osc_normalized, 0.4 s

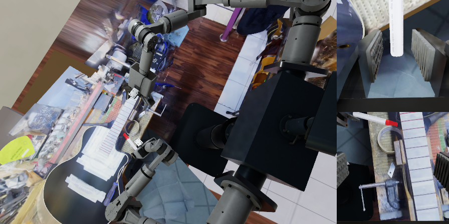R 473 91 220, 6 50 -87, 99 -13 -1, 81. L 388 284 39, 27 24 -93, -37 -87 -33, 30. Base. Camera 269 181 1014, 8 -15 -99, -89 -45 0

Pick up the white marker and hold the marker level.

[0.002, 0.038, -0.008, 0.000, 0.000, 0.000, -1.00, 0.009, 0.014, -0.041, 0.004, 0.000, 0.000, 0.19, 0.000, 0.000, 0.000]
